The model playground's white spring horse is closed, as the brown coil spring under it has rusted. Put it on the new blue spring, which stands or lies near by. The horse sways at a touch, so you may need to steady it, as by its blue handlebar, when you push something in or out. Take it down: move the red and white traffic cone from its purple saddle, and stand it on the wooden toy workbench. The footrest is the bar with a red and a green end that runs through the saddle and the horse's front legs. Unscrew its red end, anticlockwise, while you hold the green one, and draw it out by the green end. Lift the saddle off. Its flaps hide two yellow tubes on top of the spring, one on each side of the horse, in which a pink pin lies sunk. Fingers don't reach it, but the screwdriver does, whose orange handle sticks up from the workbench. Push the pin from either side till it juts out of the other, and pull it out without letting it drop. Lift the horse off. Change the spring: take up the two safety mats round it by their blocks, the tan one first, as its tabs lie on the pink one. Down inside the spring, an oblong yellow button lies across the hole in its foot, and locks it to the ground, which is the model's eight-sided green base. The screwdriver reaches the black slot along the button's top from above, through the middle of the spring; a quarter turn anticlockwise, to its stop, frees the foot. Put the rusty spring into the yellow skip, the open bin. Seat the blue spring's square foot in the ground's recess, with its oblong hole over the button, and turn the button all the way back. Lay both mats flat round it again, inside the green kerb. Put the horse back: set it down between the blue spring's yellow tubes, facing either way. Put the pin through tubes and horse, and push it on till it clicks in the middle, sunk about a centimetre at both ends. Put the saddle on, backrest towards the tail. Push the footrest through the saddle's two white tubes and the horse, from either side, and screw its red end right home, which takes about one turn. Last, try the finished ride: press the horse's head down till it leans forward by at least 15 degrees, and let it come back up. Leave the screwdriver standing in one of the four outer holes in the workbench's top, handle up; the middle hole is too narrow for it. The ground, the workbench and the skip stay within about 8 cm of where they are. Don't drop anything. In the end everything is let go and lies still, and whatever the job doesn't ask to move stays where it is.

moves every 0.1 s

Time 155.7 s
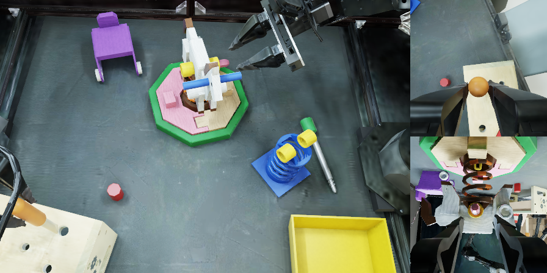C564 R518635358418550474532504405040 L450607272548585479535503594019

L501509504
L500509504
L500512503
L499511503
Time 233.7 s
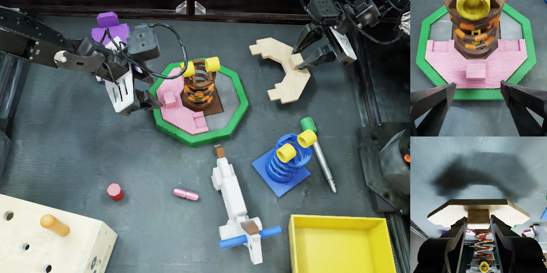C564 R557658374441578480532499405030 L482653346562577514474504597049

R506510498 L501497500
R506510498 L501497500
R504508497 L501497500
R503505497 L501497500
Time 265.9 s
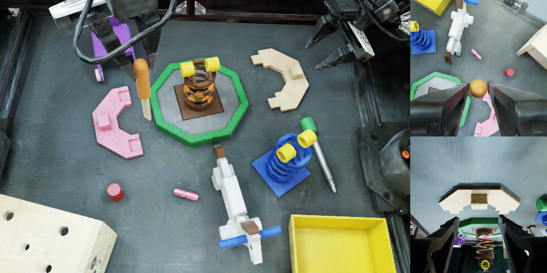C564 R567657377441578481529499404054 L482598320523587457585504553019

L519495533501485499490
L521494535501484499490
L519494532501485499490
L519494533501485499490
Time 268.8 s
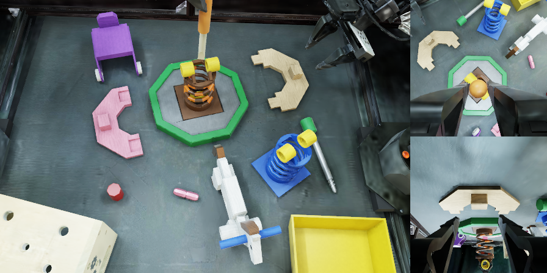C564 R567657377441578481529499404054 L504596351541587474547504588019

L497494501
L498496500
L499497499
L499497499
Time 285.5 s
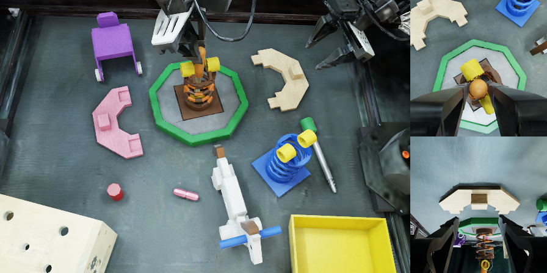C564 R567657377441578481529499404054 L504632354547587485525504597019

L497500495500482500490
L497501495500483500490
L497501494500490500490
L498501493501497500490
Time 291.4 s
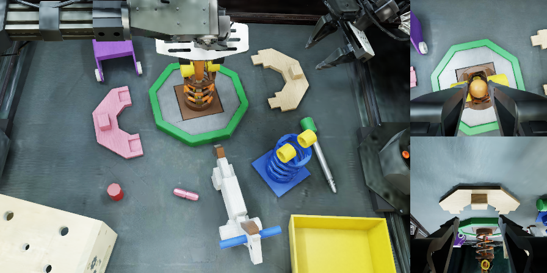C564 R567657377441578481529499404054 L504633357502587549400506493019

R488494494 L497487501499517502490
R475487490 L497479501500519501490
R464482486 L496472502500518500490
R461481484 L496468504501517499490
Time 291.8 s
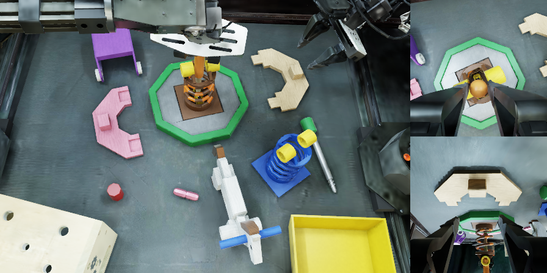C564 R559653374441579480529498404054 L504628355511588546402503518019

R465482487500498501500 L497471506501514499490
R465481488 L499469507501514498490
R464479489 L500466507501514497490
R464479489 L502463507501514496490
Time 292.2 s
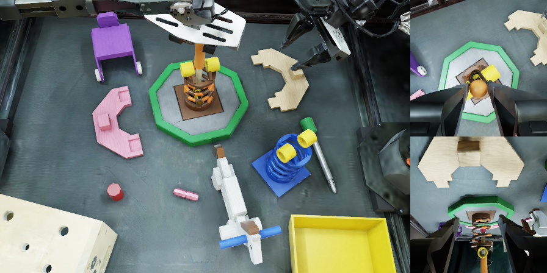C564 R548648369442578479530496405054 L505621355520588543407503536019

R463478489 L501463506502514496490
R462478490 L500464506502514496490
R463478490 L500467506502514497490
R463478490 L499468506501514497490
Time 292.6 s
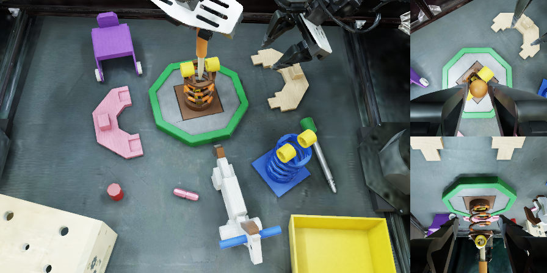C564 R536642364442578479530496405054 L505613354528588539415504552019

R463478490 L498467506501514498490
R464478489 L498467506501513498490
R463478489 L498466506501513498490
R462478489 L498465506501513497490
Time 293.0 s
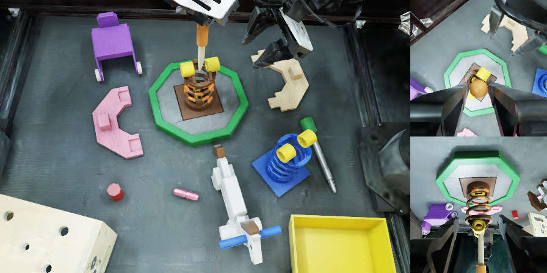C564 R524635360441578479529497405054 L505605354534588533425504566019

R470483492 L497471506501510497490
R474487493 L491467502501505497490
R475487494 L485462499
R481490496 L473467494
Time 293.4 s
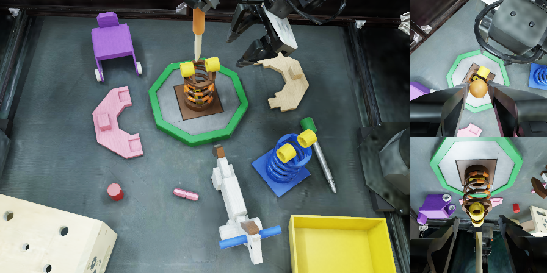C564 R517632358441578479530497405054 L504598354537588530429505571019

R488493498 L464475490
R494497502 L459484488
R495497502 L459496486
R496498502 L460503484
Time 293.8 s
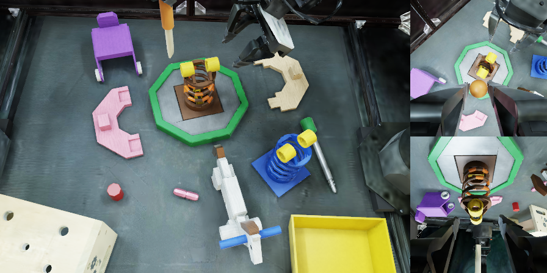C564 R515631357441578479531497405054 L491592351538587531429506570019

R496498502 L461507484501502501490
R496497502 L474505490
R496498502 L474508491
R496498502 L470514490
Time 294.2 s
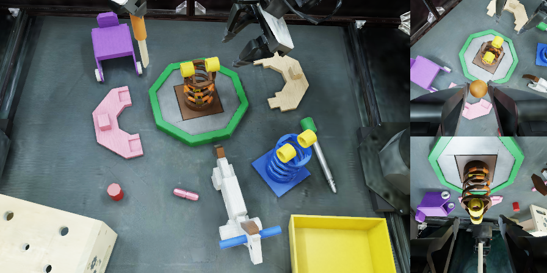C564 R515630357441578479530498405054 L478594346538587530430506571019

R496498502 L464515487
R497498500 L476511491
R498498500 L479514493
R498499500 L480517494
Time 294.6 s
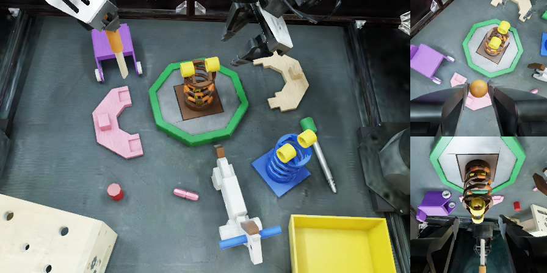C564 R515630357441578480530498405054 L469598342539587530430507571019

R498499500 L479518494
R498499499 L483517494
R498499499 L489512496
R498499499 L491511498
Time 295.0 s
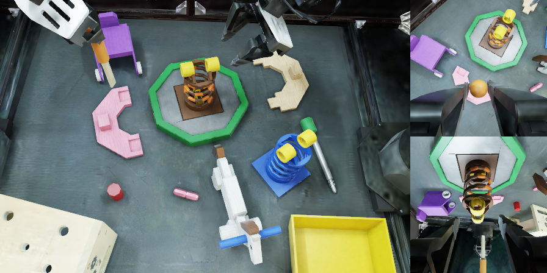C564 R515630357441578480530498405054 L464602340539587530430507571019

R498499499 L492512498
R498499500 L493512499
R498499500 L494511498
L494511499
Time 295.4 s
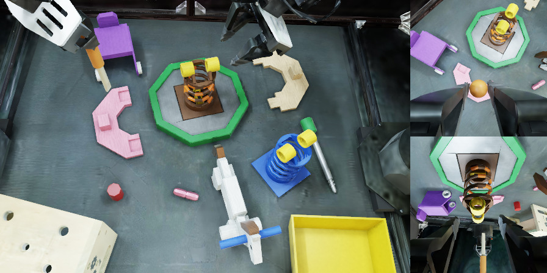C564 R514630357441578480530498405054 L461604339539587530430507571019

L494511499
L494511499
L496509500
L499507500
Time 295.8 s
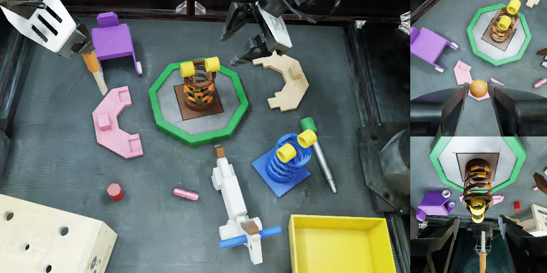C564 R514630357441578480530498405054 L459606339539587530430507571019

L500505501
L500505501
L500505501
L500505501
L500505501
L500505501
L500505501
L500504501
L500504501
L500504501
L500503501
L500503501
L500503501
L500503501
L500503501
L500503501
L501503501
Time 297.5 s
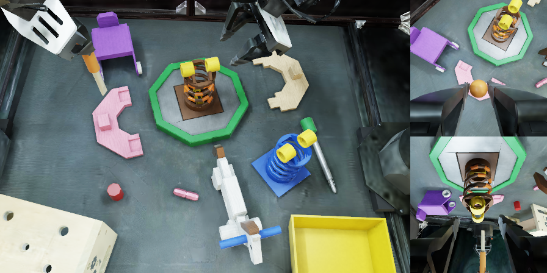C564 R514630357441578480530498405054 L459606339539587531430506571019

L501502501
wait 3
R495506500
R491513499
R489514499
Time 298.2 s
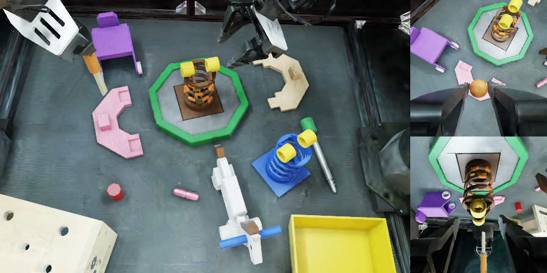C564 R512633357441578480530498405054 L459607339538587531430506571019

R489513498500499500500
R492511499
R494505500
R495504500
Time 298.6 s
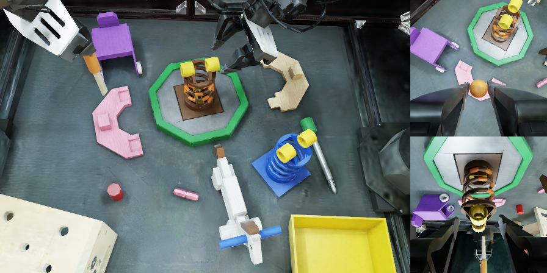C564 R510636357441578479530497405054 L459607339538587531430505572019

R495504499
R495506499
R495506499
R496506499
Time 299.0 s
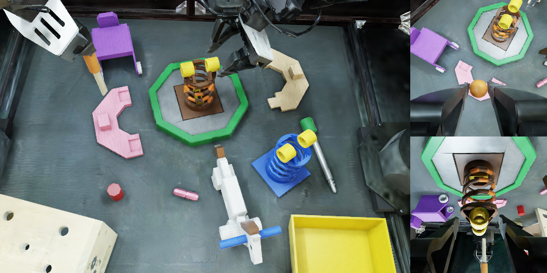C564 R508639357441578479530497405054 L459607339538587531430505572019

R497502500
R499500499
hold
hold
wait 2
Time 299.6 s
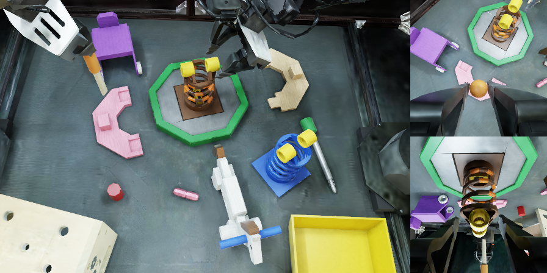C564 R508639356441578479530497405054 L459607339538587531430505572019

R500499500501500501460
R500499500501500501460
R500499500500500500460
R501499499500499500474
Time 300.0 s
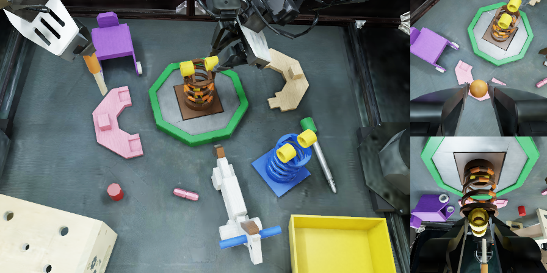C564 R507639357441578480531498405028 L459607339538587531430505572019

R502499499500500500474
R501499500500500500474
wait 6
R501496500
R501493500
R500491500
R499490500
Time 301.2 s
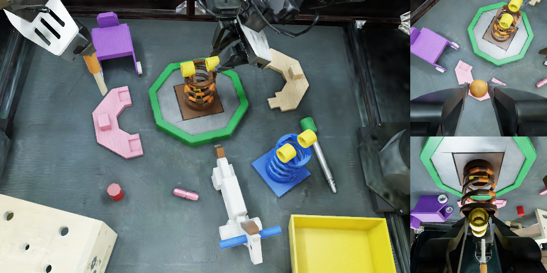C564 R508639356442579479531498405028 L459607339538587531430505572019

R499489501
R499487501
R499486501
R499485501
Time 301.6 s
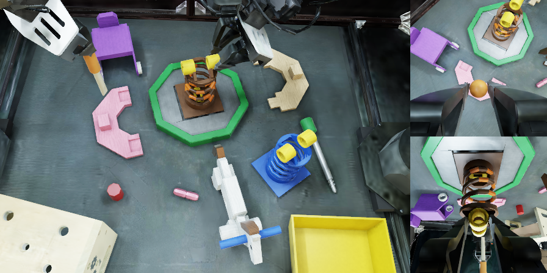C564 R508637356442579479531497405028 L459607339538587531430505572019

R499485501
R498486501
R499486502
R500486503
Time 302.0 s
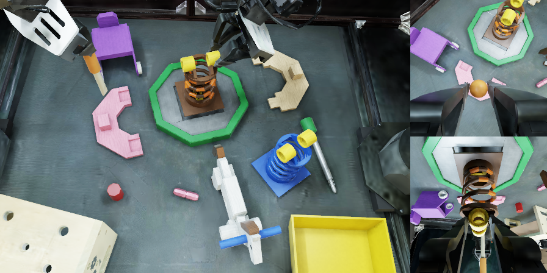C564 R508634356442579479531497405028 L459607339538587531430505572019

R500485505
R500487505
R500491505
R499492504
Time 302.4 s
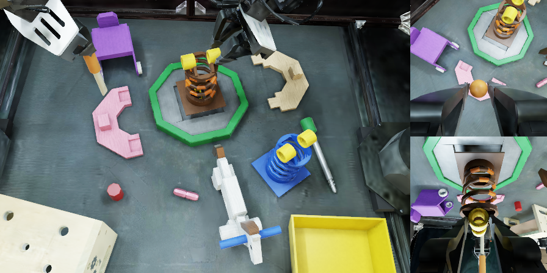C564 R508632356442579478532497405028 L459607339538587531430505572019

R499493502
R498494500
R498495500
R499495500
R499496499
R500496500
R499495500
R499495500
R499495500
R500496500
R500496500
R499495500
R500496500
R500496500
R499495499
R499495500
R500496500
R500496500
R499495499
R499495499
R500496500
R500496499
R500496500
R499495499
R499495499
R499495500
R500496499
R502481496501502504490
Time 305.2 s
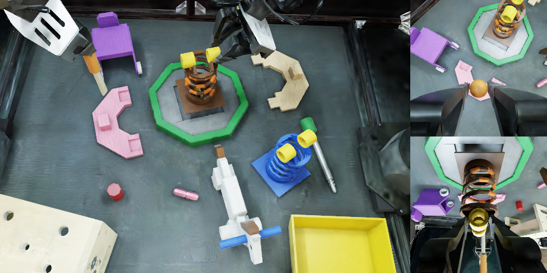C564 R508631357442578479531498405028 L459607339538587531430505572019

R504465492502504507490
R509455485503507513490
R513453479504509518490
R515456475503510520490
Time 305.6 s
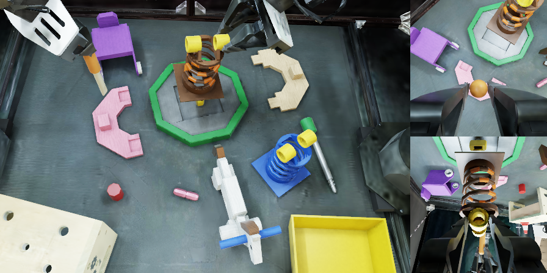C564 R511616352429569488523506403028 L459607339538587531430505572019

R516458474503511521490
R517462473502511521490
R518464472502510521490
R520467471500509521490
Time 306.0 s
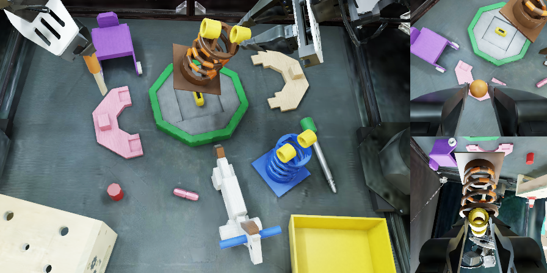C564 R516603344414551499510514401028 L459607339538587531430505572019

R521470470499509521490
R521476470496508520490
R521481471495506518490
R516488477495504513490
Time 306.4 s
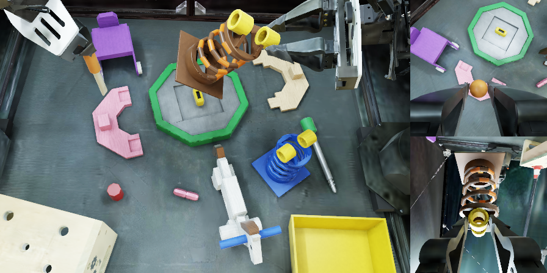C564 R524590331403525506497513401028 L459607339538587531430505572019

R517492477492503511490
R518495474490502511490
R517496475491501510490
R517499473489499508490
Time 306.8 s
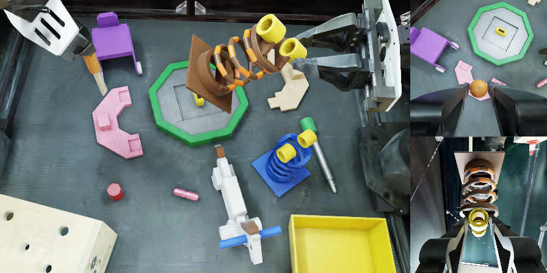C564 R531585322401510505495502400028 L459607339538587531430505572019

R519502472487498507490
R514504478490498504490
R514506476488496501490
R516508475486495499490
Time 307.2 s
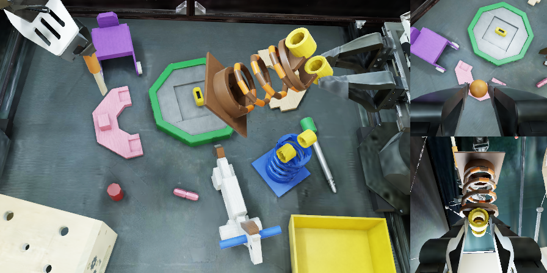C564 R537583314400502501499490400028 L459607339538587531430505572019

R518508470484492498490
R519510465485489496490
R518512467486489493490
R518514467488488491490
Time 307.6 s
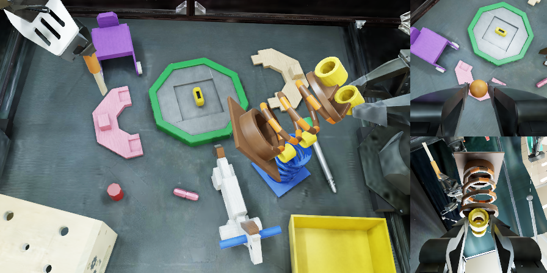C564 R545584302401503487511467406028 L459607339538587531430505572019

R518516467490487488490
R518518467492487486490
R518519467495488483490
R519519466497488482490
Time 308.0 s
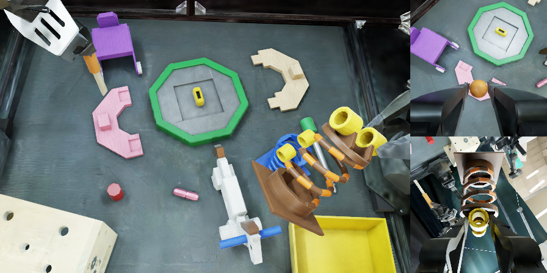C564 R553590291406517471518452414028 L459607339538587531430505572019

R519521467502490481490
R518524469507491480490
R516526471511494481490
R514527474515496482490
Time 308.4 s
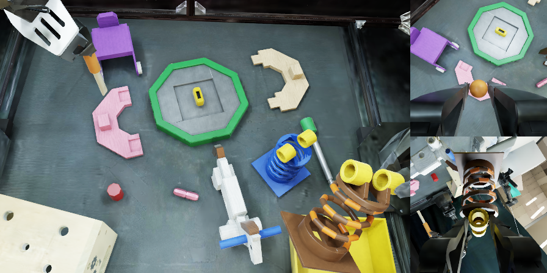C564 R560599281416540463515452414028 L459607339538587531430505572019

R513527476518498484490
R513527477520499485490
R511527479521500487490
R510525482521501489490
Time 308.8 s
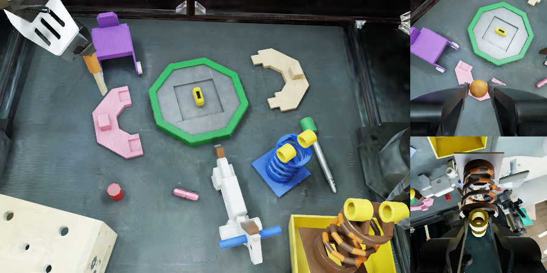C564 R565609274427563473508468406028 L459607339538587531430505572019

R505516487515501493490
R504514489514501495490
R503513490513501496490
R503514490514501496490
